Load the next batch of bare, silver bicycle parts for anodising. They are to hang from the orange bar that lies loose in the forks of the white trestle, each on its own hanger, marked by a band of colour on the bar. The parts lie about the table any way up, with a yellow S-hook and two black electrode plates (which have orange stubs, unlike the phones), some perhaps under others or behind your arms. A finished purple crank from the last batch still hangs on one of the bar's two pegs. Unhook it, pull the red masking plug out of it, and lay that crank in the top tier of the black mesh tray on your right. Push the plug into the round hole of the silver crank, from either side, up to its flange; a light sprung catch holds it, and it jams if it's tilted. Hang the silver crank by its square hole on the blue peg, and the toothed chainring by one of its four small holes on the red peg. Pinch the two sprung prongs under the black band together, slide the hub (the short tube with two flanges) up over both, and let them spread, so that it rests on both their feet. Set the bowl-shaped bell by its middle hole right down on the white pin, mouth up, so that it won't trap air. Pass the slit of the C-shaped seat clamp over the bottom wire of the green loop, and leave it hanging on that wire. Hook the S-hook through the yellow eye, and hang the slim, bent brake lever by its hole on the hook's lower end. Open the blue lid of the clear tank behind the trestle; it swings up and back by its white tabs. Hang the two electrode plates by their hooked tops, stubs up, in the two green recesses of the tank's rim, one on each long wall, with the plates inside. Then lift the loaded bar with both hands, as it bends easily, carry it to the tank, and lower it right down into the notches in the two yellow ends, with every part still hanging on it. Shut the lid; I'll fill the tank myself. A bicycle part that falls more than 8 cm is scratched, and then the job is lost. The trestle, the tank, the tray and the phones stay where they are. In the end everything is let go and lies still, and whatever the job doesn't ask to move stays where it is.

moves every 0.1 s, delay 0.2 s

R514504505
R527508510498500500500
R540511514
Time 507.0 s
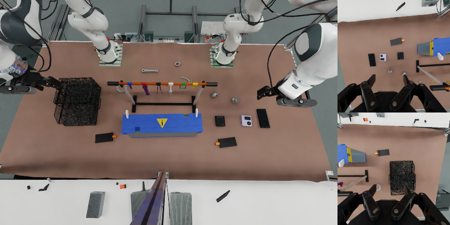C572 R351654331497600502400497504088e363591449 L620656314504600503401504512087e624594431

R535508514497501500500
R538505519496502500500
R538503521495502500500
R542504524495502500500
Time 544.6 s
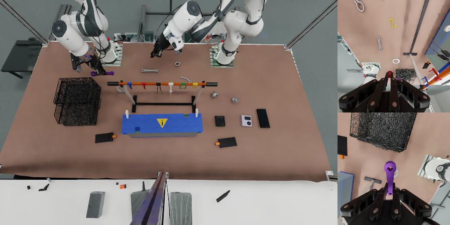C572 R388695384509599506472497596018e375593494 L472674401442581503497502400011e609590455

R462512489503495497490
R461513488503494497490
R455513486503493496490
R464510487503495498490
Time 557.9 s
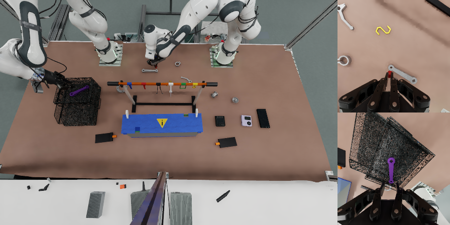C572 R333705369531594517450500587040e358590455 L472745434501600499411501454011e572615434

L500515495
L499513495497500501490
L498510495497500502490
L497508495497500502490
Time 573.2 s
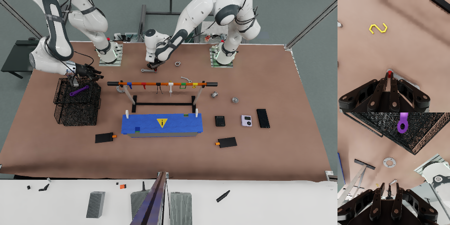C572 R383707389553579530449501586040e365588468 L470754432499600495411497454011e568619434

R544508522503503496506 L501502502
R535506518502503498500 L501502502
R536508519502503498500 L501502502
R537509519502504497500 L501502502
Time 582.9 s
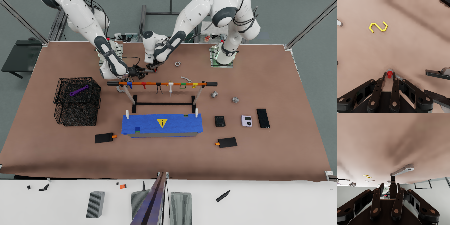C572 R452743420575553539454500589046e378598433 L470756432503600496412501453024e566621435

L505457499501500499510
L512449500501500499510
L519445501501501498515
L526444502501502498506
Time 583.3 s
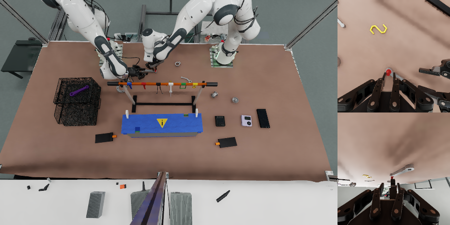C572 R452743420575553539454500589046e378598433 L468748431502600495413499451034e568618436

L526460502502502498506
L523476502502502498500
L519490503502503498500
L515498504503503498500
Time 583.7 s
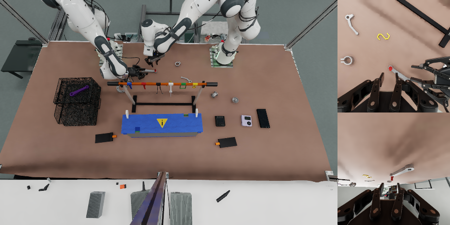C572 R452743420575553539454500589046e378598433 L471735430502600494413498450040e574611438

L512500505503503498500
L509499504503503499500
L507497502502502499500
L505496501
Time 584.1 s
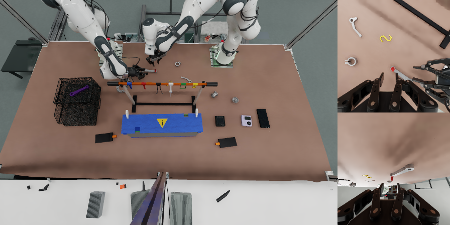C572 R452743420575553539454500589046e378598433 L474735431503600495413500451040e576609439

L503496500
L502497501
L501498501
hold
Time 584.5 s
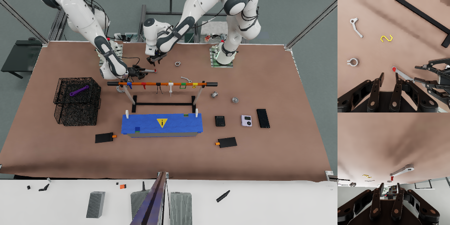C572 R452743420575553539454500589046e378598433 L475735431503600496412501452040e577609438

hold
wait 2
R500501504500504503500 L513497495500501500500
R499501507499509505500 L527492491501503500500
R499501509498513508500 L539488486501505500500
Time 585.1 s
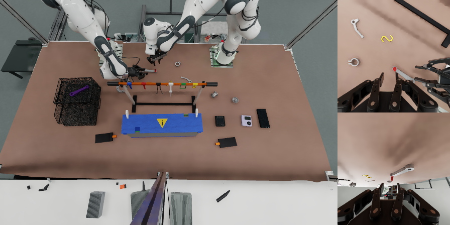C572 R452743420575553539454499589046e378598434 L475734431504600496412501452040e578608438

R498501507497511508500 L534487487500504501500
R497500508496511509500 L535485487499504502500
R498500507496512510500 L537485489499504503500
R498501509496514511500 L540485489500505503500
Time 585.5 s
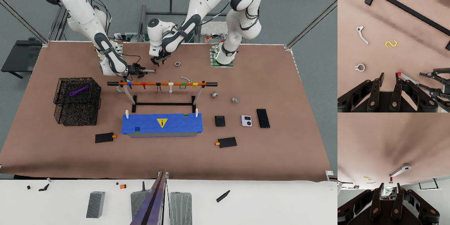C572 R452744423576557532463497593046e378596438 L486731427506600497410504456040e584603440

R499500509496511509500 L532488491499504503500
R498500510496511509500 L533487489499505503500
R498499509496512509500 L534486489499505503500
R498500510497514510500 L538485488499506503500
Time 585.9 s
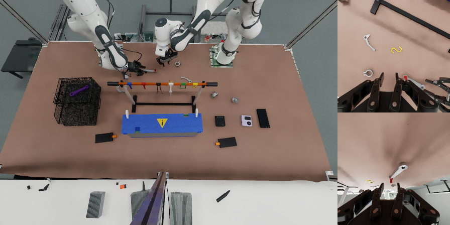C572 R451744425574564522475496597046e379593447 L497728424505600498409504460040e593598443

R499499509497511508500 L530487489499504503500
R499498510497511509500 L532485488498504503500
R498498510497512509500 L533484488498505503500
R498499511497514510500 L537483486499506504500
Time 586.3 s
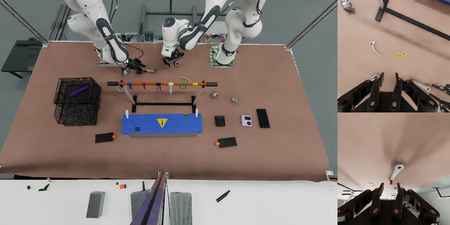C572 R451744427570570512486496599046e380591455 L508725421505600499407504464040e601593448

R499498511497510508500 L528485488498505504500
R499498512498510508500 L531484485498505504500
R499497512498512508500 L533483485497505503500
R498498513497514509500 L537482483498505503500
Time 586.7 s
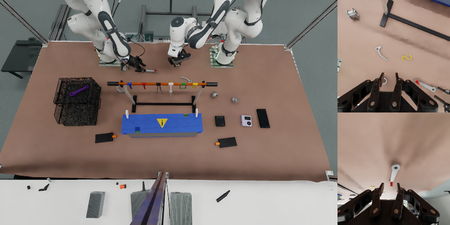C572 R450745429565576503498497600046e380590461 L518722418505600499405504468040e609591455

R500498513498511507500 L529485485498504503500
R503497510498506505500 L532483485498504503500
R505496506499502503500 L534482485498505502500
R505497503 L539481484499506502500
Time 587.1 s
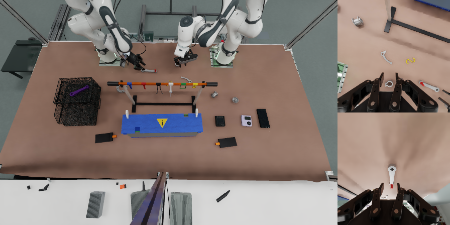C572 R448745432560580495509499600046e380590465 L528719414503600499404503473040e616589462

R506498504 L531483487499504501500
R506498504 L532481487498504502500
R506498504 L534481487498505502500
R504499504 L539480485499506502500
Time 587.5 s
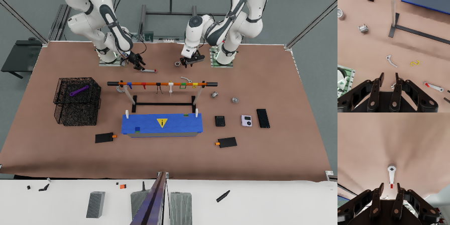C572 R449744431559581494510500600046e379590467 L539716410503600499403503477040e623589468

R502500502 L531482487499505502500
L533481487499504502500
R499501498 L534481487499505502500
R499501498 L539480485499506502500
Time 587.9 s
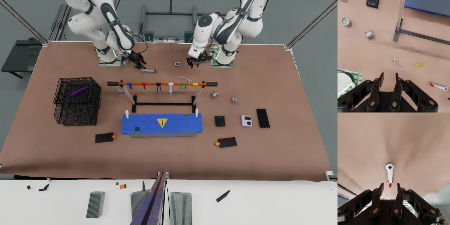C572 R450744433558581494510500600046e379590467 L549712406502600500402502481040e630590474

L530482487498504502500
L533481486498504502500
L535481486498505501500
L541479483498506501500
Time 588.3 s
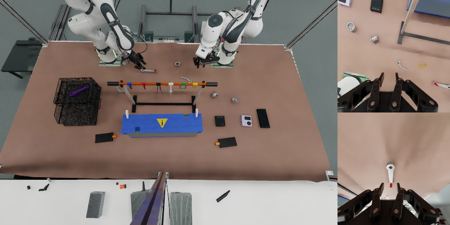C572 R450744432558581494511500599046e379590467 L559709404501600501401501485040e636591480

L534482484497505500500
L536481482497505500500
L539481482497506500500
L544480480497507500500
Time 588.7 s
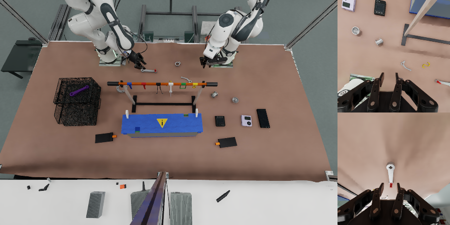C572 R450744432558581494511500599046e379590467 L569706401500600502401500489040e640594485

L536482482497505500500
L538482482496505500500
L540481482496505499500
L543480481497506499500
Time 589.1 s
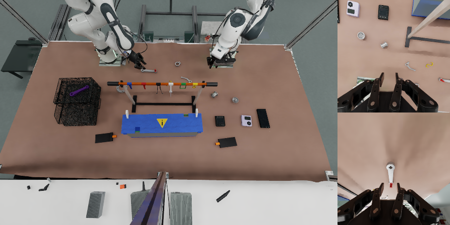C572 R450744432558581494511500599046e379590467 L580702397499600503400499494040e644596489

L537482483497505499500
L534483484497504499500
L530484485497504499500
L527485485497503499500
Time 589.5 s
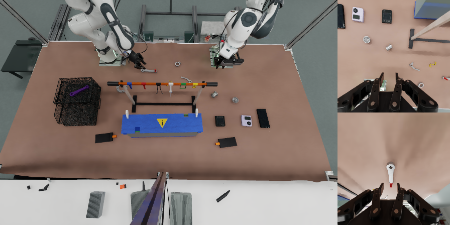C572 R450744432558581494510500599046e379590467 L590699394499600503400499499040e646598493

L525485486497503499500
L522486486497503498500
L520486487497502498500
L518486487497502498500
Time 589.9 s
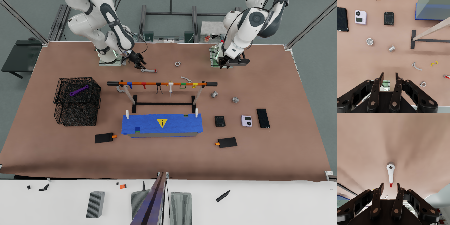C572 R450744432558581494510500599046e379590467 L595698392498600503400498502040e647599495

L517486487497502498500
L517486487497502498500
L517485486497502498500
L515486487497501498500
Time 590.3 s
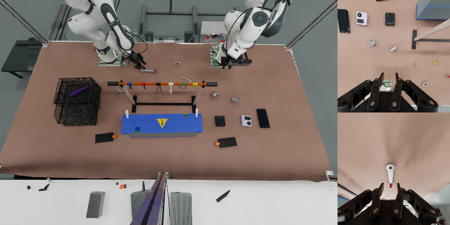C572 R450744433558581494510500599046e380590467 L598697391498600503400498503040e647600496

L513487488497501498500
L511488489497500498500
L509488489497501498500
L509488490497500498500
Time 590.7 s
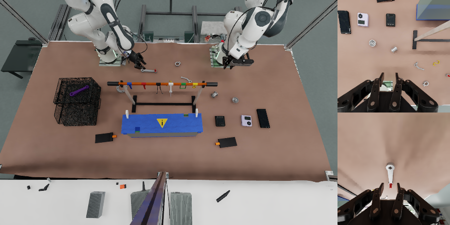C572 R450744433558581494510500599046e380590467 L600696391498600503400498504040e647600496

L509488490497500498500
L507490491497500498500
L505493494
L502497497
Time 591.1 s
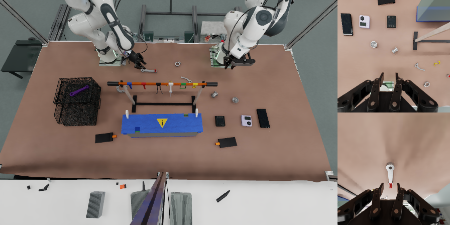C572 R450744433558581494510500599046e380590467 L601694389499600501400499504040e647600496

hold
hold
hold
hold
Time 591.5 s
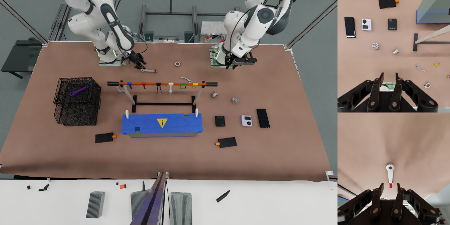C572 R450744432558581494510500599046e380590465 L602693388500600499400500504040e647600497

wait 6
R504511498
R507520498
R509527498500501500500
R509530500
R508529500503500501500
R507525500503500502500
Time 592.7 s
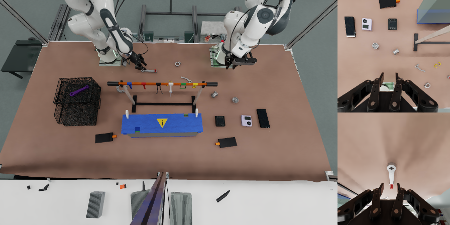C572 R452748432559580491511503599046e383591459 L602693388500600500400500504040e647600497

R505520500
R505515501
R504513501
R503512502
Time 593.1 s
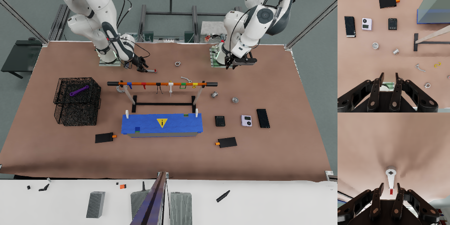C572 R453754431559581493511501599046e387595447 L602694388500600500400500504040e647600497

R503512502
R502511503
R501509504e510504498
R501506505e509503501
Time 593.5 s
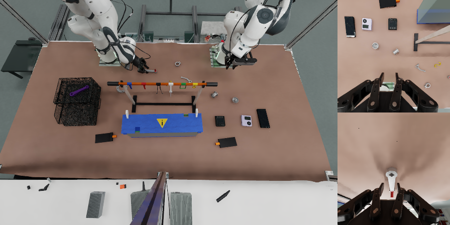C572 R454756430559581492512501599046e389597443 L602693388500600500400500504040e647600497

R501504507
R502501508
R501501507
R501501505
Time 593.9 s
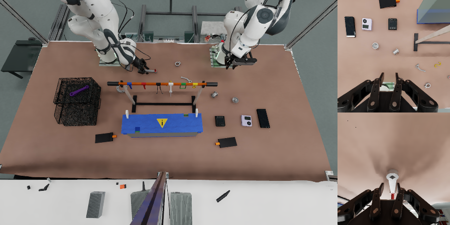C572 R454758430558581492511501599046e390598442 L602693388500600500400500504040e647600497

R500500503
hold
hold
hold
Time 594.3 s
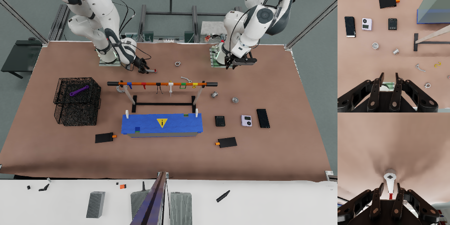C572 R455758432558581493511501599046e391598442 L602693388500600500400500504040e647600497

hold
R499502499
R500503500
R500503500
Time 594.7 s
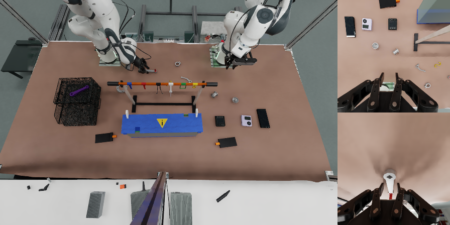C572 R455758431558581493512500599046e391598442 L602693388500600500400500504040e647600497

R501503501
R501503501
R501503501
R500503501
R500503501
R500503501
R500503501
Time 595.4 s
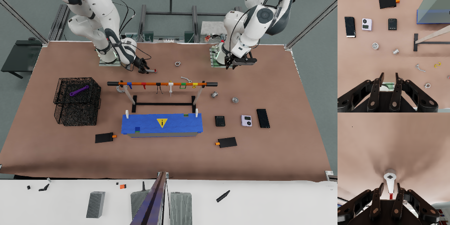C572 R455758431558581493512500599046e391598442 L602693388500600499400500504040e647600497

hold
hold
hold
hold
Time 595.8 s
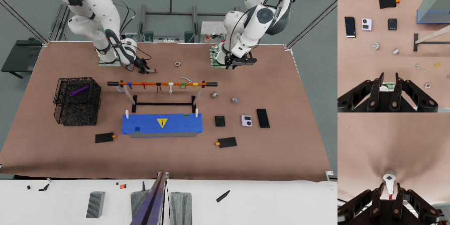C572 R455759432558581494511500599046e391598442 L602693388500600499400500504040e647600497

R500500499500500499460
R500499499500500499460
R500500499500500499460
R497501499500501500470
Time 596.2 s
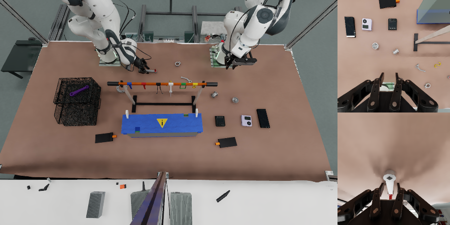C572 R455759432558581494511500599029e391598441 L602693388500600499400500504040e647600497

R497501499500501500480
R497501499500501500480
R497501499500501500480
R497501499
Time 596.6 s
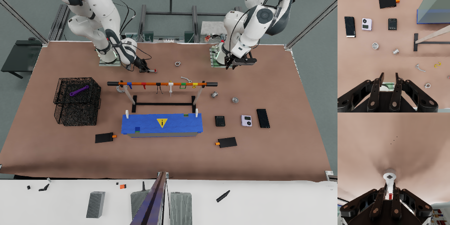C572 R456759431558581493511500599020e391598443 L602694388500600500400500504040e647600497

R497501499
R497501499
R497501499
R497501499
R497501500
R497501500
R497501500
R497501500
R497501500
R497501500
R497501500
R497501500
R497501500
R497501500
R497501500
R497501500
R497495501
R497488501
R497471501
R497455501
R497455500
R498459497497500500490
R496469495496500499490
R495479496496501500490
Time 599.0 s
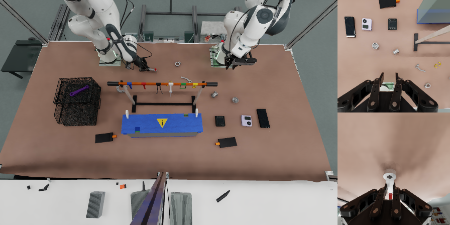C572 R456752432558581496511497599020e389595447 L602694388500600500400500504040e647600497

R495485497
R497488498
R499488498
R501488496
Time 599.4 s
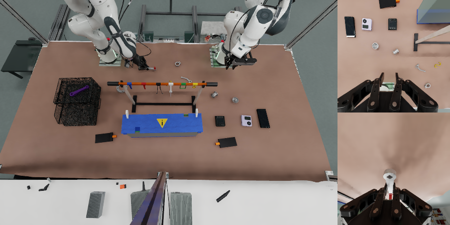C572 R455750432557582495511498599020e386593453 L602694388500600500400500504040e647600497

R501490495
R501493496
R501497497
R500500499
